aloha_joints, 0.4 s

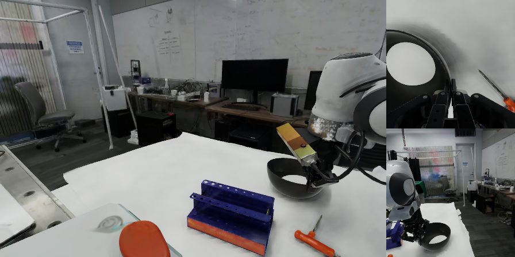R joints -42 1 38 -148 -13 154 137, 470 -37 60, 10 -9 -99, -76 64 -13, 5. Camera 317 522 407, 71 -63 -32, -67 -74 -3
[-0.735, 0.014, 0.664, -2.584, -0.227, 2.695, 2.393, 0.06]

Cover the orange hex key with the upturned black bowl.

[-0.737, 0.002, 0.672, -2.573, -0.196, 2.670, 2.369, 0.00]
